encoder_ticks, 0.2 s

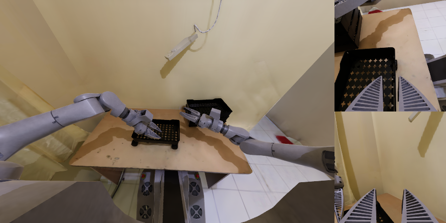R joints -43 -67 -77 -91 75 43 36, 371 -85 245, 52 85 8, 85 -50 -16, 57. L joints 52 72 31 -131 -21 31 -57, 244 79 165, 7 -60 -79, -99 7 -13, 32. Base. Camera -108 24 670, 75 0 -67, 0 -100 0
1562,1284,1170,1017,2902,2542,2460,57,2645,2864,2405,562,1810,2404,1402,32,0,0,2048

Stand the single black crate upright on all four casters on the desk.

1562,1284,1170,1018,2902,2542,2460,58,2660,2861,2384,557,1813,2412,1390,34,0,0,2048
